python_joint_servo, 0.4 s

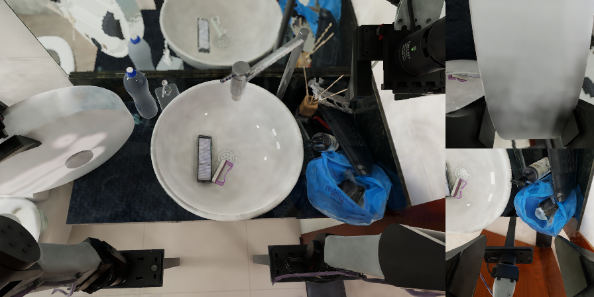R joints -12 87 110 -89 -5 -11, 272 -278 428, 41 1 -91, 1 -100 0, 84. L joints 41 90 84 -75 7 -85, 266 387 313, 20 2 -98, 80 57 17, 65. Camera 20 0 811, 37 -3 -93, -3 -100 2
right.servo_j([-0.204, 1.523, 1.927, -1.557, -0.088, -0.196])
right.gripper.move(0.084)
left.servo_j([0.715, 1.564, 1.468, -1.310, 0.116, -1.478])
left.gripper.move(0.065)

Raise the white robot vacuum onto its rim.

right.gripper.move(0.085)
left.servo_j([0.741, 1.636, 1.499, -1.317, 0.362, -1.682])
left.gripper.move(0.060)
